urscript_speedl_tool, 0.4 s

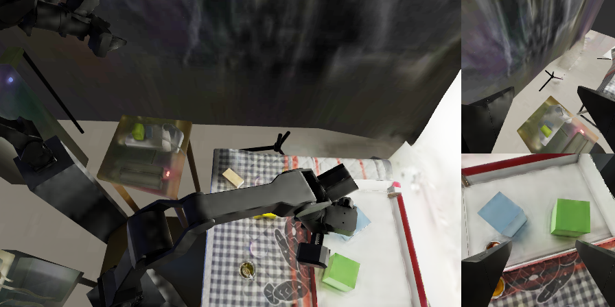R 227 691 192, 50 85 -16, -32 1 -95, 86. L -307 500 672, 60 63 50, 63 1 -78, 86. Camera 790, 0 86 52, 100 0 0

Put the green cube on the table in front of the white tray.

speedl(in_tool([0.037, 0.098, 0.031, -0.12, 0.00, 0.20]), a=5) # right
rq_move(0) # right
speedl(in_tool([0.000, 0.000, 0.000, 0.00, 0.00, 0.00]), a=5) # left
rq_move(0) # left
